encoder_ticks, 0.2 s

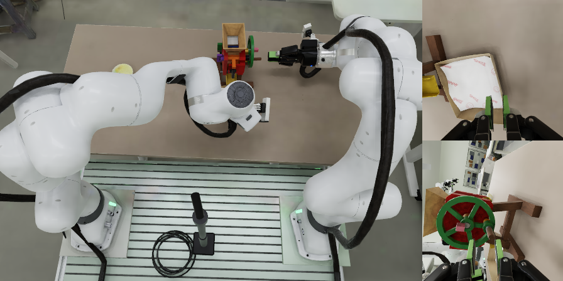R joints -2 25 -7 -118 83 87 -65, 552 -227 110, 1 100 -10, 22 -9 -97, 30. L joints -80 6 19 -125 26 138 8, 324 -77 72, 34 2 -94, -94 -5 -34, 18. Camera -204 -17 1076, 38 0 -92, 4 -100 1
2021,2334,1968,705,2988,3035,1307,30,1138,2122,2262,621,2339,3621,2144,18

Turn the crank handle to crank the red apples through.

2012,2365,1974,731,2987,3006,1289,30,1138,2122,2262,621,2339,3621,2144,17
